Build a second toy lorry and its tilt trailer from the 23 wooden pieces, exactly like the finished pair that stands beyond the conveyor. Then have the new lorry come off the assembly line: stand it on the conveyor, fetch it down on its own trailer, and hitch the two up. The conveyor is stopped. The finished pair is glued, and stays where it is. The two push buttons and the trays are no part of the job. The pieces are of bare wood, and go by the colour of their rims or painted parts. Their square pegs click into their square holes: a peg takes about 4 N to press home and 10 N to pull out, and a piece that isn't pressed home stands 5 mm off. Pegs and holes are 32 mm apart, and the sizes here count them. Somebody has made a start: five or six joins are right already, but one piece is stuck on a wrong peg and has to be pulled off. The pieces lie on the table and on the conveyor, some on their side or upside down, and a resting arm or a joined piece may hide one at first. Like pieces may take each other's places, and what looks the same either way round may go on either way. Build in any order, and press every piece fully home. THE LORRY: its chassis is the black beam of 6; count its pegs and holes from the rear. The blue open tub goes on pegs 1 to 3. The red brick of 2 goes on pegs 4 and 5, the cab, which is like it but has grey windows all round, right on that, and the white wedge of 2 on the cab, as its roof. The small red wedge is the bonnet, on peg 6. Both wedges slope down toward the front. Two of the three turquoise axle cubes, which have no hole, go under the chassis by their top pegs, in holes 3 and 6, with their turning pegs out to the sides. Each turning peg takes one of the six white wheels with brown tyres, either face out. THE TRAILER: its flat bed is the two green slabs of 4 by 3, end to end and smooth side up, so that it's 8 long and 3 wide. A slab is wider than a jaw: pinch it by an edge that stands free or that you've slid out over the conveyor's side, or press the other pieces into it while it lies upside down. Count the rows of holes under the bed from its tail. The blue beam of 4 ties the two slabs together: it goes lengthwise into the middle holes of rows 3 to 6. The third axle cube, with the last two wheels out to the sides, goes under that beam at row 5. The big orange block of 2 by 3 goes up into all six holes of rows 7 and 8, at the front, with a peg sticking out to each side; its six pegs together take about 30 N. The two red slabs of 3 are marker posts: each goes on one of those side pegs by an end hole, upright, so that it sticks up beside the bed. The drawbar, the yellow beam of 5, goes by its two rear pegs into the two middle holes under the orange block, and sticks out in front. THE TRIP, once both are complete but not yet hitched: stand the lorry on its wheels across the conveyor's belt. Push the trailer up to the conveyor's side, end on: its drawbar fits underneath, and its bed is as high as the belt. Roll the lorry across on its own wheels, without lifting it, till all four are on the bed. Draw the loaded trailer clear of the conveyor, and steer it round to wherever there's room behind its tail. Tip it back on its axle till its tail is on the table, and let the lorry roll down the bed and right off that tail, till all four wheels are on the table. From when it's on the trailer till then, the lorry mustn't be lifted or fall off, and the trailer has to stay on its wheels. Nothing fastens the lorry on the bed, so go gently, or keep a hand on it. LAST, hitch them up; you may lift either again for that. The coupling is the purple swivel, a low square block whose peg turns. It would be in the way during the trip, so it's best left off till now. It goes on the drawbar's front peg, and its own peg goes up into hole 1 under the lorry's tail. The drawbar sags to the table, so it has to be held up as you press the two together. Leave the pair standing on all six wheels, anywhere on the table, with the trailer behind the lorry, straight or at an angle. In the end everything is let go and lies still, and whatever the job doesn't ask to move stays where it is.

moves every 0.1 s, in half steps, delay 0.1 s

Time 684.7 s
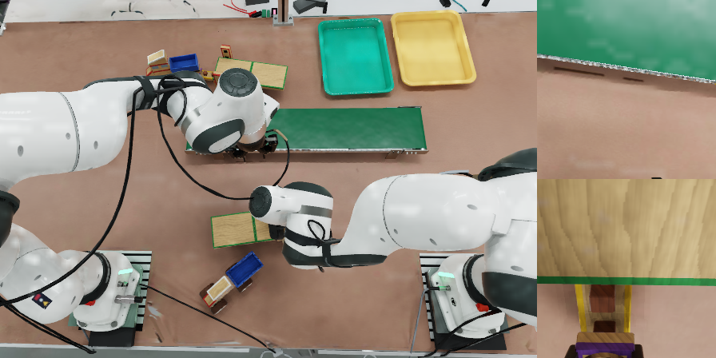C572 R531747299547588507486499599031e580604266 L481715337500600500599500516053e394591278

R500498496
R502498496
R504498496
R504498496
R504498496
R502498496
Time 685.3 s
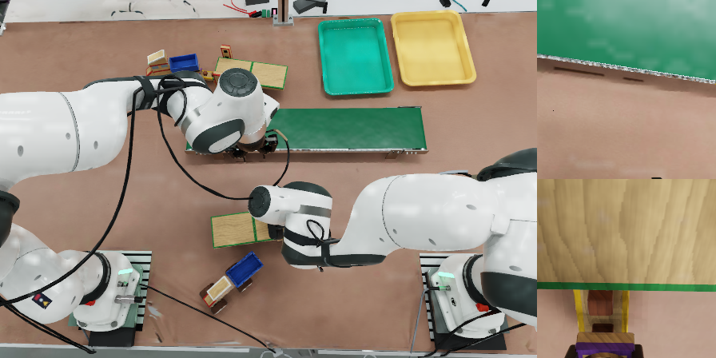C572 R530747300546588508485499599031e580604266 L481715337500600500599500516053e394591278

R502498496
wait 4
R500506498
R498512498
R500516498
R500520500
R498518500
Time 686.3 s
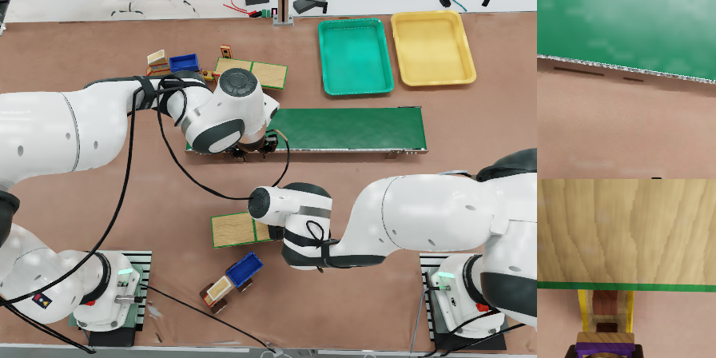C572 R531748299547588507485500599031e580604266 L481715337500600500599500516053e394591278

R496516500
R496514502
R496514502
R496514502
R496514502
R496514502
R496514500
R496514500
R496514500
R496514500
R496514500
R496514500
R496512500
R496508500
R496500500
R496492502
R496474500
R498458500
R500436498
R506416496500502502490
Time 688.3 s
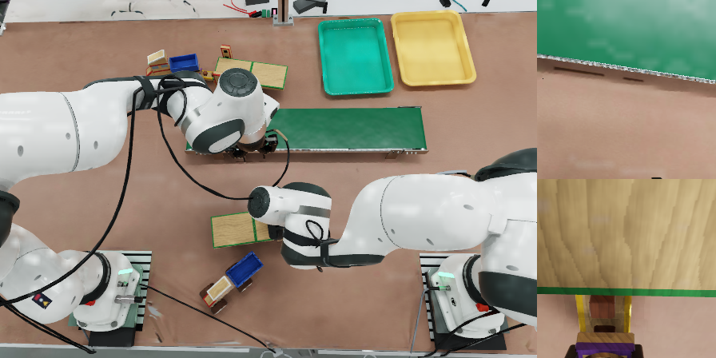C572 R530747299547588507485500599031e580604266 L481715337500600500599500516053e394591278

R512406494
R514402492500500504490
R516414492
R522430492
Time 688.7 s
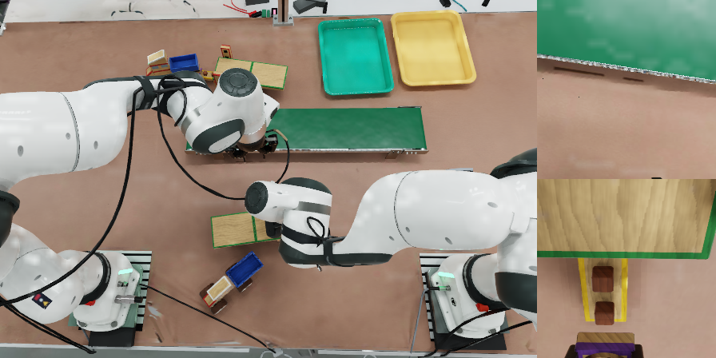C572 R528739300546589507486499599030e583602266 L481715337500600500599500516053e394591278

R526448492
R528462492
R526470492
R526472494
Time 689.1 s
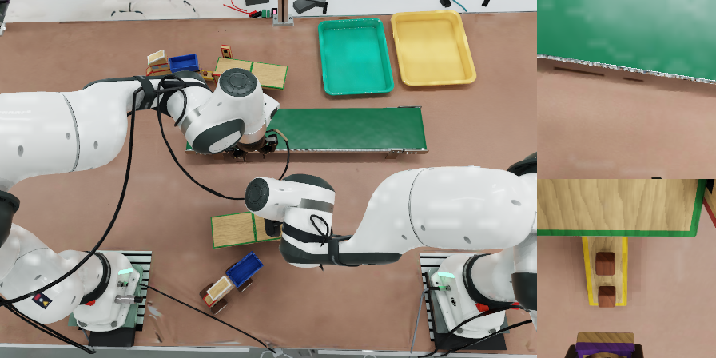C572 R528735299545589507487499599030e586599265 L481715337500600500599500516053e394591278

R524472494
R520472494
R514474496
R508482498
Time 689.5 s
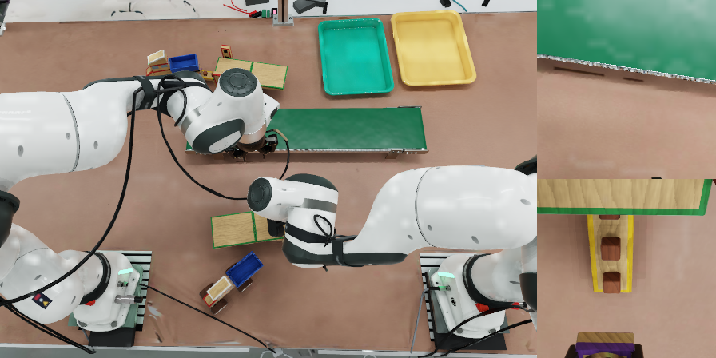C572 R531733299545589506486500599030e588598265 L481715337500600500599500516053e394591278

R502492498
hold
R496508502
R496508504
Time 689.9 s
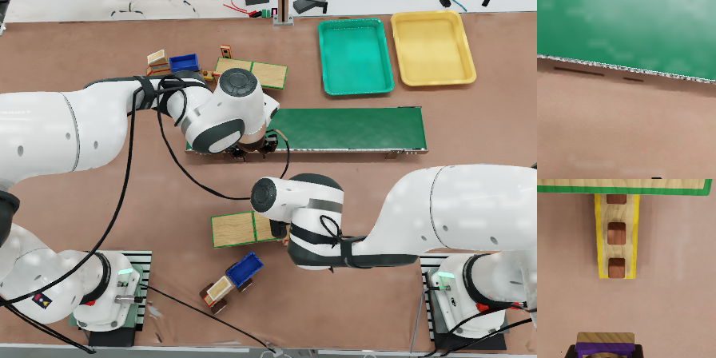C572 R532731298545589507485500599030e591596265 L481715337500600500599500516053e394591278

R496508504
R494508504
R494508504
R494508504
R494508504
R494506506
R492504506
R492502504
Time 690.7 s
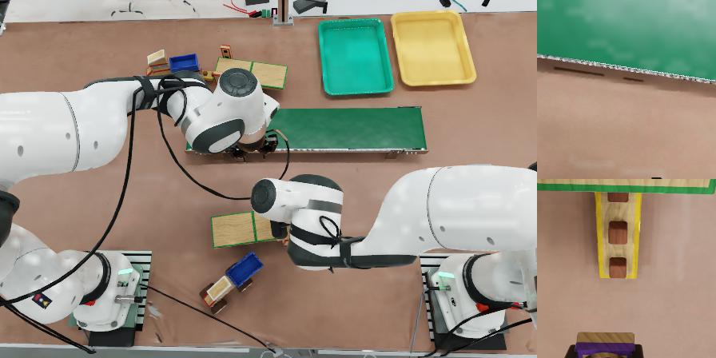C572 R532732298546589507485500599030e590596265 L481715337500600500599500516053e394591278

R492500502
R494500500
hold
hold
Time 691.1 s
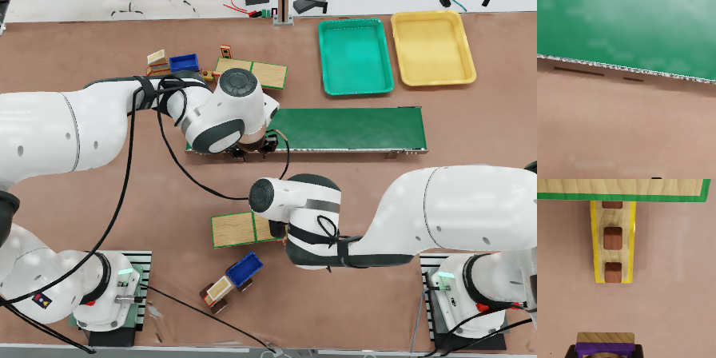C572 R531732299545589507485499599030e589597265 L481715337500600500599500516053e394591278

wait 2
R502504500
R502510500
R500522500
R500534502500502498490
R500548502
R500556502500502496490
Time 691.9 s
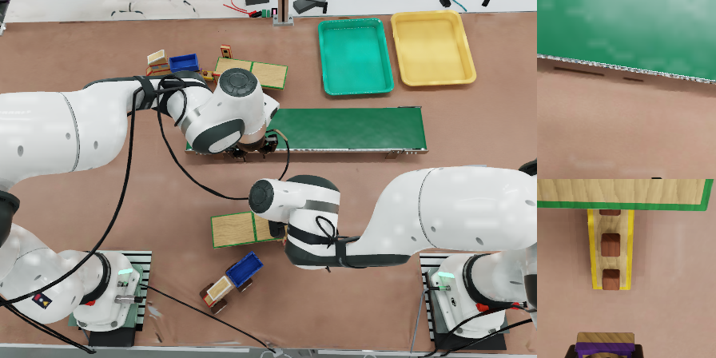C572 R531734299545589508485499599030e588598265 L481715337500600500599500516053e394591278

R498556502
R496552502500502496490
R494542502
R494532500
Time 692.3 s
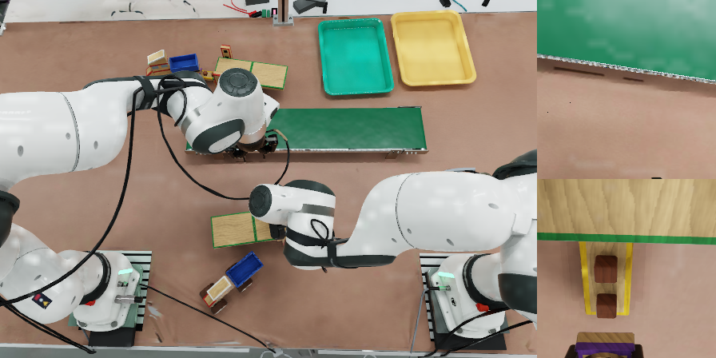C572 R531743300547588508484499599030e583602265 L481715337500600500599500516053e394591278

R494522500
R496516498
R496510496
R498506496
